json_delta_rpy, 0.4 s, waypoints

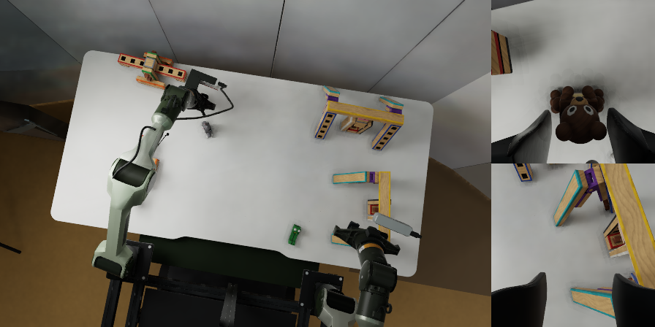R 216 -335 241, 44 -5 -89, -13 -99 -1, 49. L 526 198 43, 26 -5 -97, -17 -99 0, 50. Camera 210 -23 1295, 11 2 -99, 18 -98 0

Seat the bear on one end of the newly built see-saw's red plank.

{"right": {"position": {"x": -0.1, "y": 0.0, "z": 0.0}, "rotation": {"roll": 0.0, "pitch": 0.0, "yaw": 0.1}, "grip": 0.51}, "left": {"grip": 0.00}}
